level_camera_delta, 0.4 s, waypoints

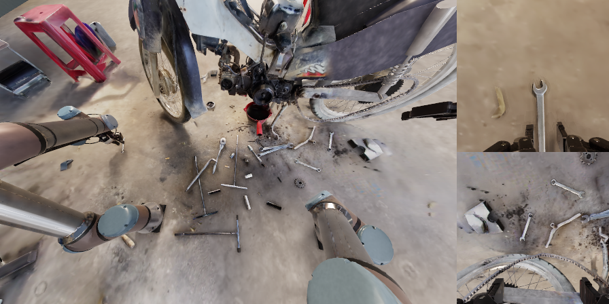R 564 343 260, 7 87 48, -99 2 10, 88. L -808 749 433, 0 100 -1, 96 0 27, 30. Camera 782, -5 91 41, 100 6 0

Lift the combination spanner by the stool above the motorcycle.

L591407421489485496507
